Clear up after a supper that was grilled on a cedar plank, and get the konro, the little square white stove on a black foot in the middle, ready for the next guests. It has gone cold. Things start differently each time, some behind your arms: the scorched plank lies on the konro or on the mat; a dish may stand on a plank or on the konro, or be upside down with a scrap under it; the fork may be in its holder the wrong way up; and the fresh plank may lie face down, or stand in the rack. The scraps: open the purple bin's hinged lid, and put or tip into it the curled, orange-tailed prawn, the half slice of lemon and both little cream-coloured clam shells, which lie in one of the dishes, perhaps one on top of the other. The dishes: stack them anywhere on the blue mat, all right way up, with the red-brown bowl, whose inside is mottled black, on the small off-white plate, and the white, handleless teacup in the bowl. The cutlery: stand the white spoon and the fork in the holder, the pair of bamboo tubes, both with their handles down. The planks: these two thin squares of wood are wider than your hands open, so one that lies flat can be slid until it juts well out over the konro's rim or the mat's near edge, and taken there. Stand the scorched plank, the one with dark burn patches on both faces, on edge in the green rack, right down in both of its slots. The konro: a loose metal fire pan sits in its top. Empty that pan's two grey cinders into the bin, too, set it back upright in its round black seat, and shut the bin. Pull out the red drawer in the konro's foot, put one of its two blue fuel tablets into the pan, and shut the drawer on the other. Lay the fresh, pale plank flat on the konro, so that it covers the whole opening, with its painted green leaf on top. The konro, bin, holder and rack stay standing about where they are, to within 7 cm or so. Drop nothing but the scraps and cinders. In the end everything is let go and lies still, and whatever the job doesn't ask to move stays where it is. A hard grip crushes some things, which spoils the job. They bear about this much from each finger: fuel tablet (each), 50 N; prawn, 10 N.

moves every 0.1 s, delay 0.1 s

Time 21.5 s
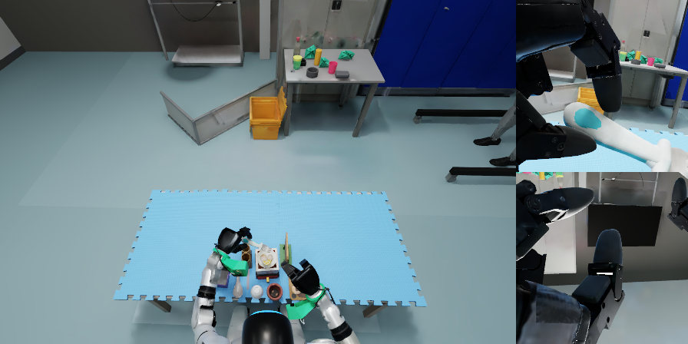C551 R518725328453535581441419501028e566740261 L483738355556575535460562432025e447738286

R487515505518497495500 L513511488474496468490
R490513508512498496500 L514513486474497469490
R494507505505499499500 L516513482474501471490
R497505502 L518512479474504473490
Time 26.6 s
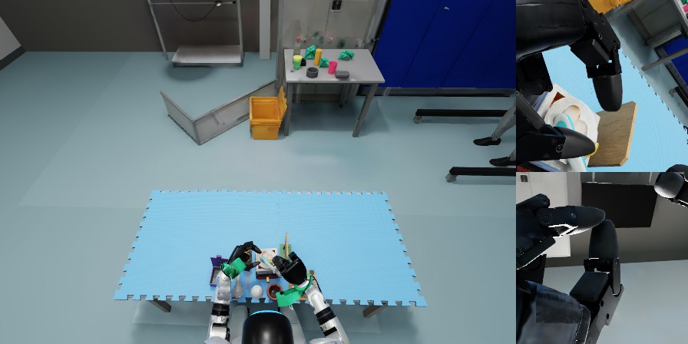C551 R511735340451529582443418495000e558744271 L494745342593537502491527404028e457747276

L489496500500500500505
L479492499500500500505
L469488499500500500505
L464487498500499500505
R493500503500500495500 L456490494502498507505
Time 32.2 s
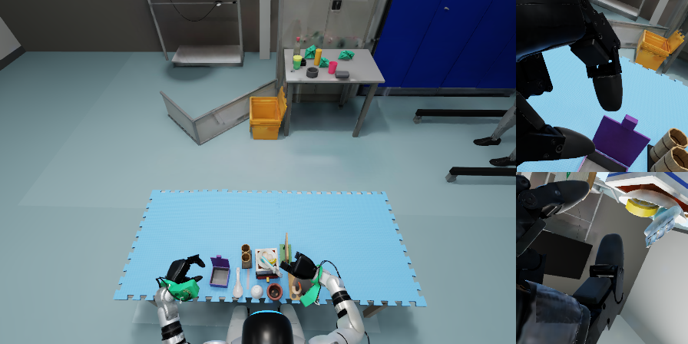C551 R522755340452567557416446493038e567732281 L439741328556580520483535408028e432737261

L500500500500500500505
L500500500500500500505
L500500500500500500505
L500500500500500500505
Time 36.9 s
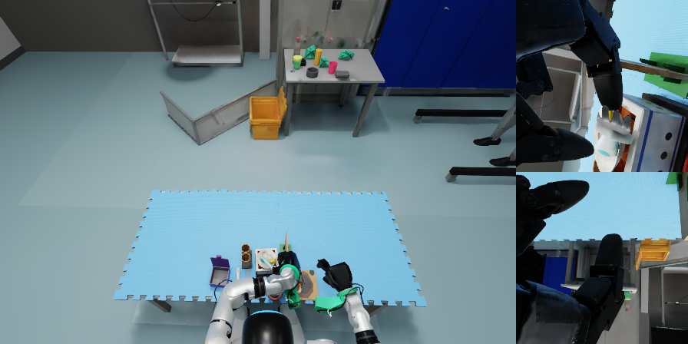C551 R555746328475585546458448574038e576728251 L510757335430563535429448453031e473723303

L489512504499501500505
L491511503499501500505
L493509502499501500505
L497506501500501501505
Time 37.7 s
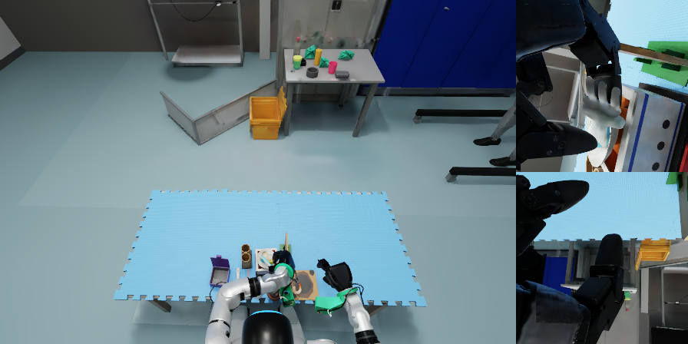C551 R555746328475585546458448574038e576728251 L507761337431563535429448453010e470724303

L498503499499500501495
L499502499499500500495
L500502498499501500495
L500502498
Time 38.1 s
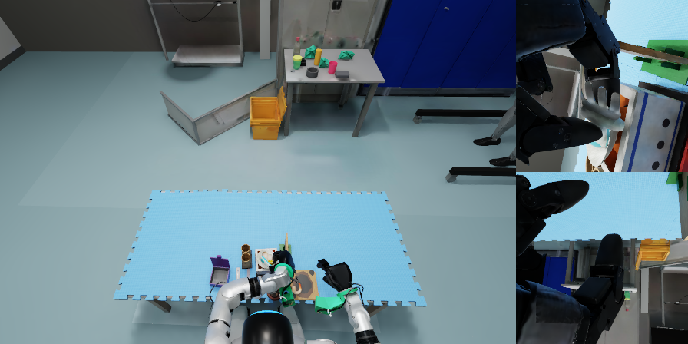C551 R555746328475585546458448574038e576728251 L507761337431563535429448453010e470724303

hold
hold
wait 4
L502490498
L504481495
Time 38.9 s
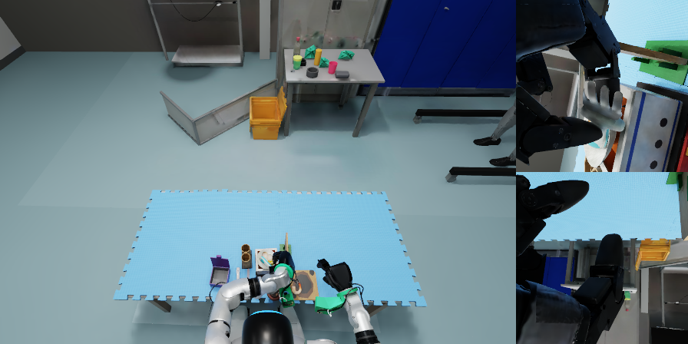C551 R555746328475585546458448574038e576728251 L507761337431563535429447454010e470724303

L505473496
L505470498
L500474502501497496495
L497478505500494492495
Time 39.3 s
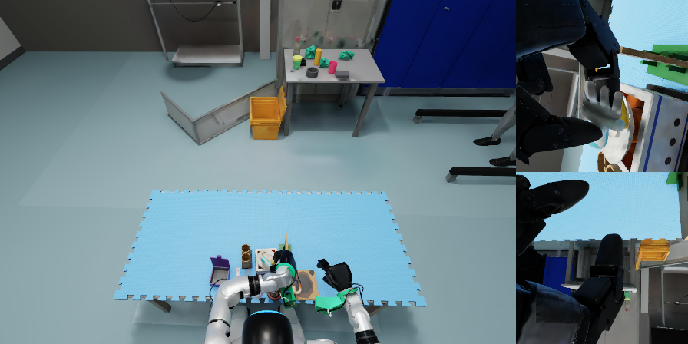C551 R555746328475585546458448574038e576728251 L507753335431563534429447454010e469721304

L491480511498487483495
L487479516497482476495
L484480519497478470495
L484482520497477468495
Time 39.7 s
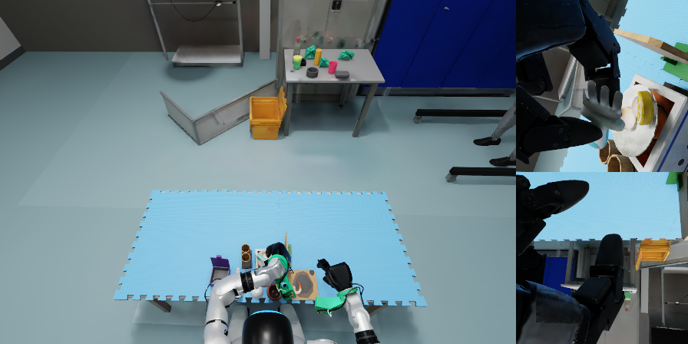C551 R555746328475585546458448574038e576728251 L502749339441579518429460442010e463721304

L483484521496477468495
L482484522496476468495
L481486522496476468495
L480487523497475467495
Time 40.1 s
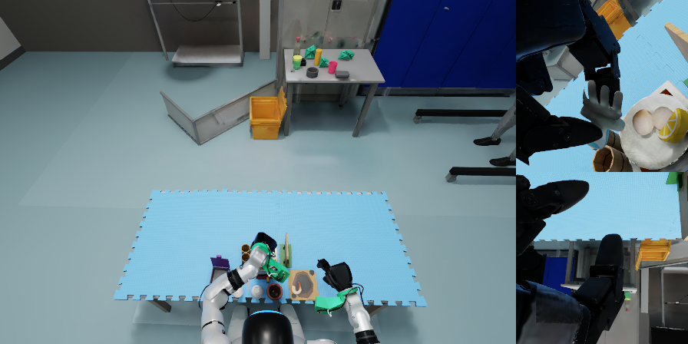C551 R555746328475585546458448574038e576728251 L495746346472596498438481424010e457724302

L479488524497475468495
L478489524497475468495
L477491524496475469495
L477492524496475469495
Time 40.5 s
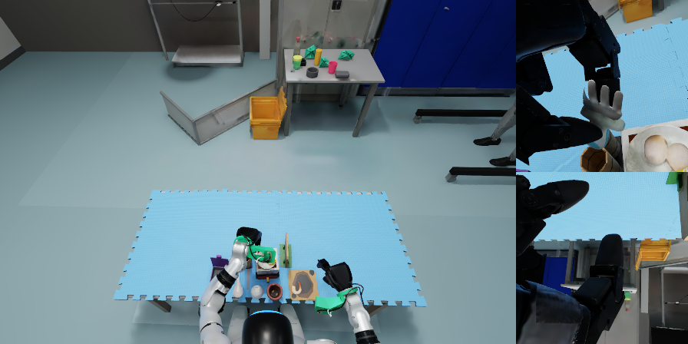C551 R555746328475585546458448574038e576728251 L488745353512599490459495409010e454727300

L478495523497477471495
L480498521497480473495
L485501516498485480495
L489502513499490487495
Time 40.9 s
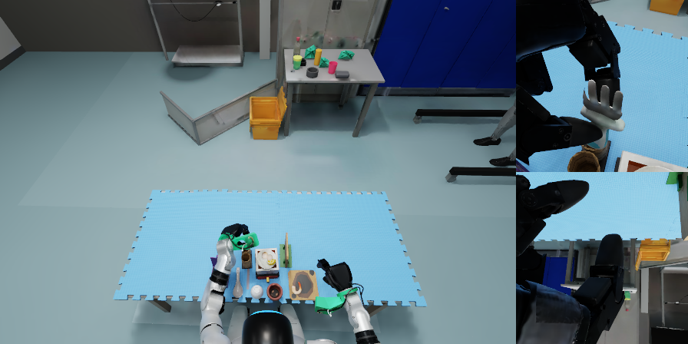C551 R555746328475585546458448574038e576728251 L480746360545589492485499401010e454729299

L493506509501496494495
L495510507
L499506505
L502500503
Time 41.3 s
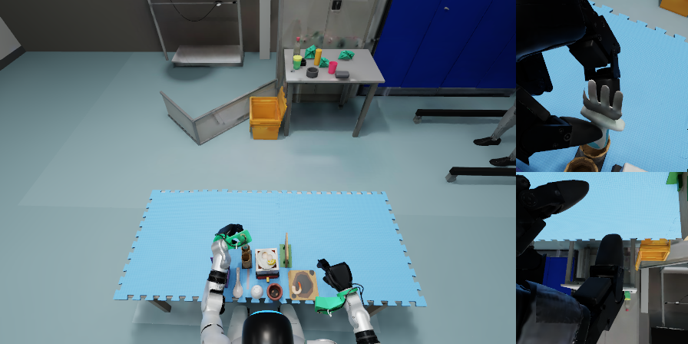C551 R555746328475585546458448574038e576728251 L478750362550586493489498401010e454730298

L503496502
L503494502
L503495502
L503495502
L502495501
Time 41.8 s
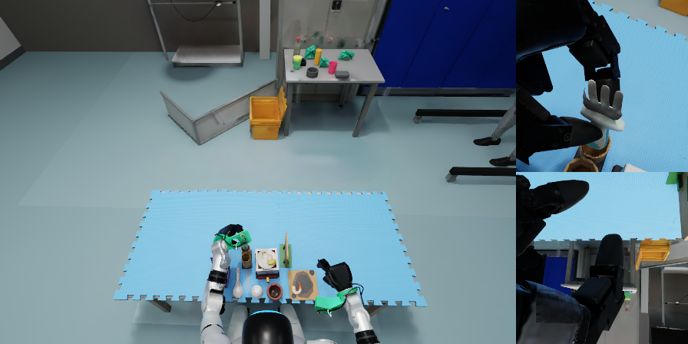C551 R555746328475585546458448574038e576728251 L478750362550586494489499401010e454730298

L502496501
L502496501
L501498500
hold
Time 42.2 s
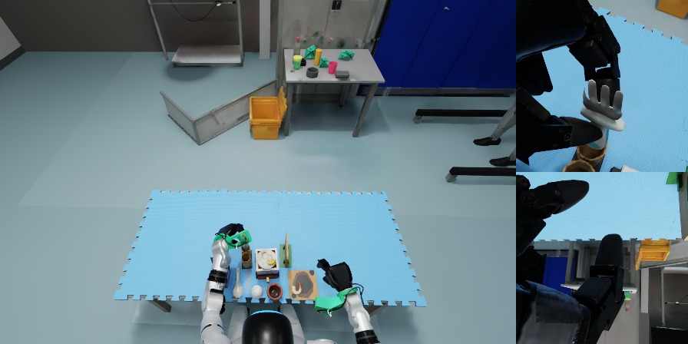C551 R555746328475585546458448574038e576728251 L478749362550587494488500401010e454729298

hold
hold
hold
L498505501499503500495
L497509501499507500495
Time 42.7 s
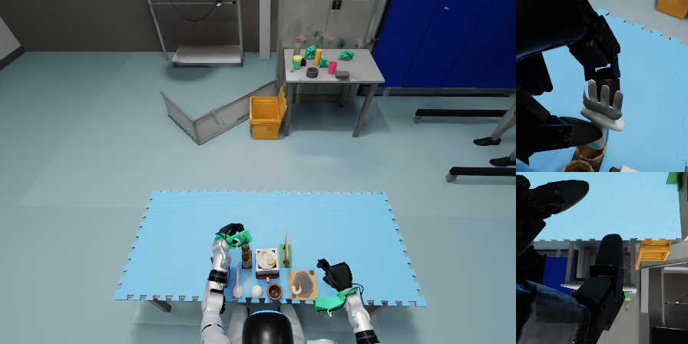C551 R555746328475585546458448574038e576728251 L478749362550587494487500401010e454729299

L497516501499507500495
L498519501500506499495
L499520502500503499495
L501521501
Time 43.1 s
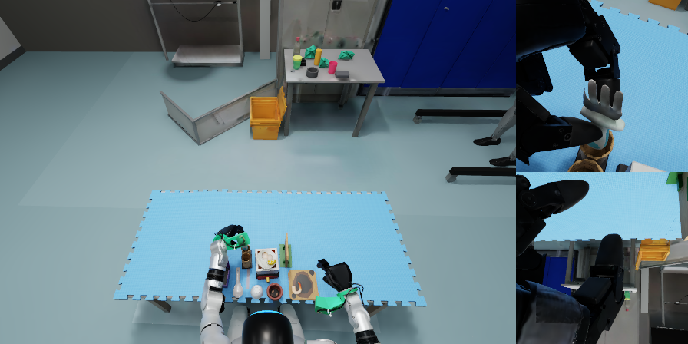C551 R555746328475585546458448574038e576728251 L477756362549587489480499402010e454728299

L501521501
L501520501
L500518501
L500516501
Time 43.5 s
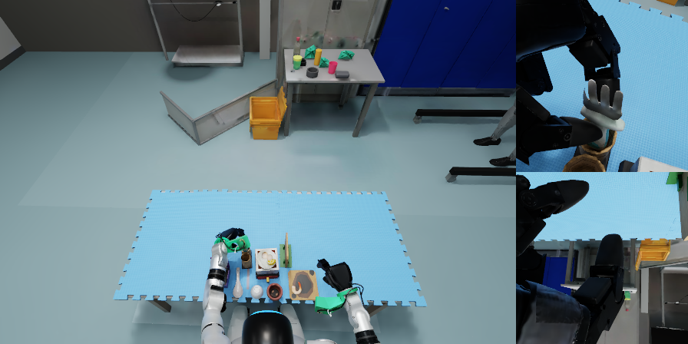C551 R555746328475585546458448574038e576728251 L477763362549586489480498402010e455728300

L501514500
L501513500
L501507500
L500503499
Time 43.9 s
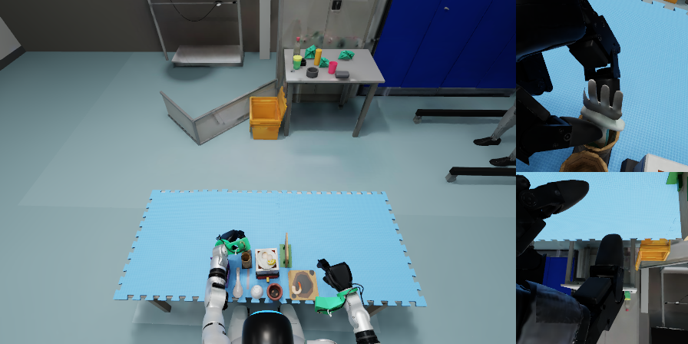C551 R555746328475585546458448574038e576728251 L477767362550586489480498402010e457727301

hold
hold
hold
hold
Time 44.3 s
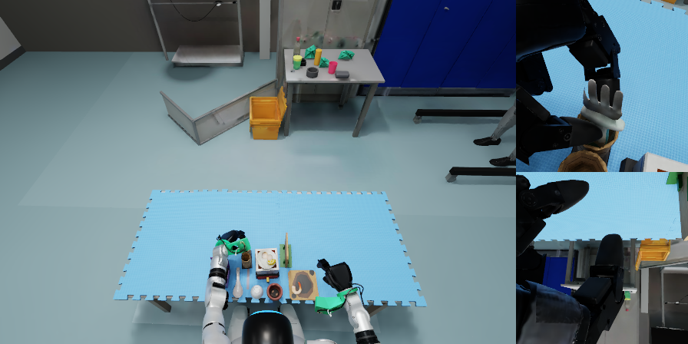C551 R555746328475585546458448574038e576728251 L478767362550586489480499402010e457727301

hold
L500501500500500500535
L500501500500500500535
L500501500500500500526
L500500501500500500517
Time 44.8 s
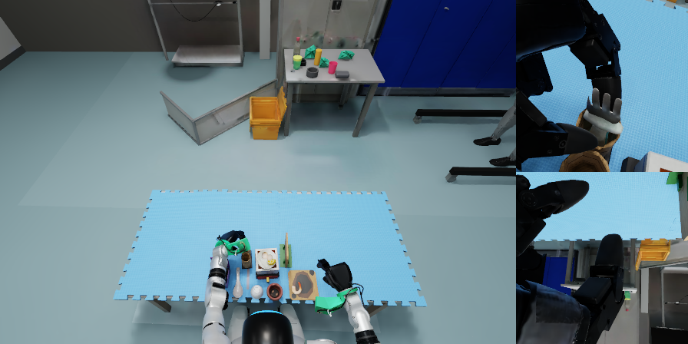C551 R555746328475585546458448574038e576728251 L477768362550586489480499402026e457726301

L500499501500500500512
L501500500500500500509
L501499500500501500507
L501500500500500500506
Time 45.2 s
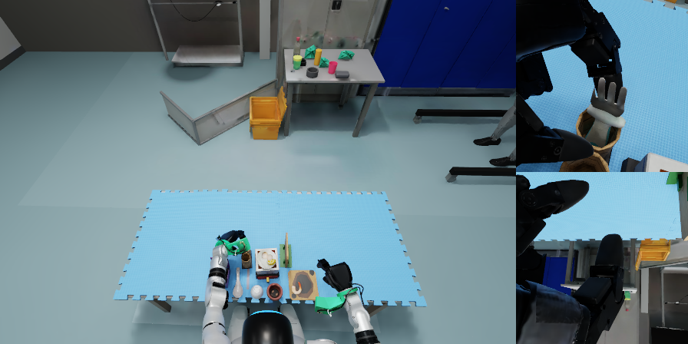C551 R555746328475585546458448574038e576728251 L477767362550586489480499402032e457726301

L500501499500500500506
L500500500500500500505
L496492501500500500505
L490485501499500500505
